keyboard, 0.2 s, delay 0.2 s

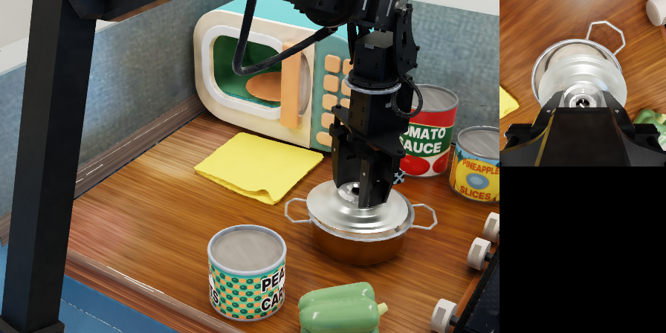R 99 334 522, -2 100 -3, 43 -2 -90, 35. Camera 402, 0 52 86, 100 0 0

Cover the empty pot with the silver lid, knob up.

> d1 f9 s1 x35
